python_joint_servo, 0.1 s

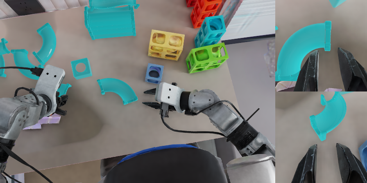R joints -1 -32 27 -16 9 15 39, 209 -26 23, 32 82 -48, 93 -36 -1, 24. L joints -35 75 -31 -16 -79 70 4, 257 208 38, 30 -17 -94, -50 -87 0, 23. Camera 99 22 709, 19 -4 -98, -20 -98 0
right.servo_j([-0.019, -0.562, 0.467, -0.273, 0.157, 0.253, 0.688])
right.gripper.move(0.024)
left.servo_j([-0.613, 1.316, -0.536, -0.275, -1.382, 1.221, 0.077])
left.gripper.move(0.023)

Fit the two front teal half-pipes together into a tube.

right.servo_j([-0.028, -0.536, 0.494, -0.250, 0.136, 0.241, 0.676])
right.gripper.move(0.023)
left.servo_j([-0.605, 1.311, -0.544, -0.273, -1.363, 1.207, 0.069])
